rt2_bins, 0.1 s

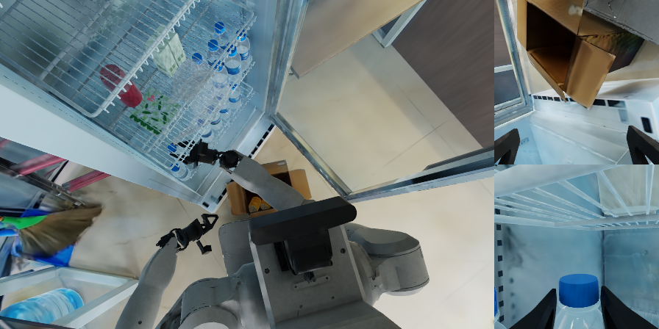R 484 280 752, 34 87 36, 94 -35 -2, 37. L 208 235 530, 23 -70 -67, -22 64 -74, 89. Camera 169 86 1746, 19 -5 -98, -25 -97 0

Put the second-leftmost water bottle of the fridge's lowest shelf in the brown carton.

0 128 128 128 128 128 128 211 128 128 128 128 128 128 3
